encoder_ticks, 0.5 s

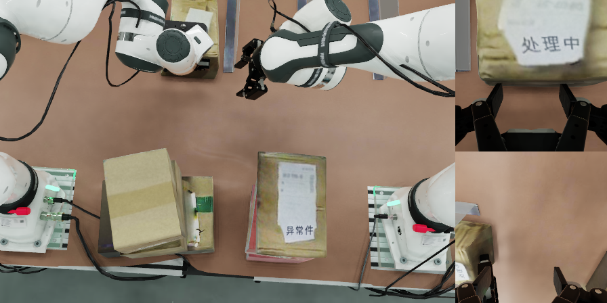R joints 36 3 23 -139 55 161 92, 291 -31 177, -2 51 -86, -100 -9 -3, 78. L joints -38 17 -9 -133 56 155 -97, 387 123 72, 38 5 -92, -2 -100 -6, 72. Camera -231 -14 1160, 31 0 -95, 4 -100 1
2453,2077,2308,462,2671,3883,3098,78,1610,2246,1944,537,2685,3810,944,72

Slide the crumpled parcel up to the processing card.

2453,2077,2308,462,2671,3886,3098,79,1604,2260,1965,563,2729,3820,918,72
